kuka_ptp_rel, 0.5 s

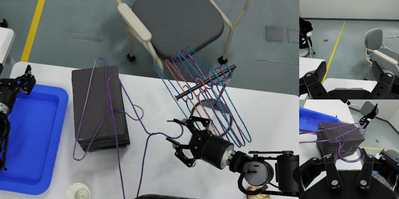R joints 94 -31 -42 110 61 23 26, 339 -5 320, 39 84 -39, 89 -22 40, 54. L joints -8 41 -81 -71 -55 4 6, 484 518 272, 95 9 -29, 9 -100 0, 87. Camera 78 22 1250, 34 6 -94, 16 -99 0

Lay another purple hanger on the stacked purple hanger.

R: PTP_REL {A1 -14.73, A2 13.49, A3 12.59, A4 -13.20, A5 6.76, A6 0.07, A7 3.76}
R: GRIP(38.8)
